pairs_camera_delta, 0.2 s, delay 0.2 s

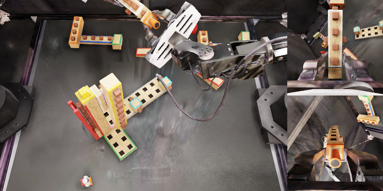R 17 -189 569, -45 -57 68, -60 76 24, 31. L -54 -275 645, 75 45 49, -61 76 23, 31. Camera 729, 0 -41 -91

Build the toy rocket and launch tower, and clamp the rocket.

R: position x=-1 y=-6 z=-7 rotation rx=+1.0 ry=-0.5 rz=+0.2 grip=-31 | L: position x=+0 y=+0 z=+0 rotation rx=+0.0 ry=+0.0 rz=+0.1 grip=-31
